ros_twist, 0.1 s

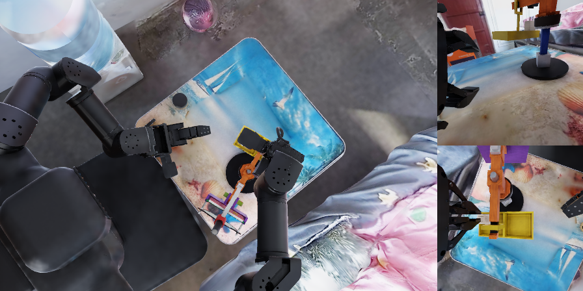R 514 -169 192, 3 4 -100, 93 37 4, 7. L 409 53 79, 79 -35 -50, -40 33 -86, 70. Camera 313 -153 1497, 7 9 -99, 78 -62 0

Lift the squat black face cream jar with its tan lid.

right_twist: {linear: {x: 0.000, y: -0.003, z: 0.005}, angular: {x: 0.00, y: 0.00, z: 0.00}}
right_gripper: {position: 0.006}
left_twist: {linear: {x: 0.007, y: 0.021, z: 0.008}, angular: {x: 0.06, y: 0.01, z: 0.04}}
left_gripper: {position: 0.070}
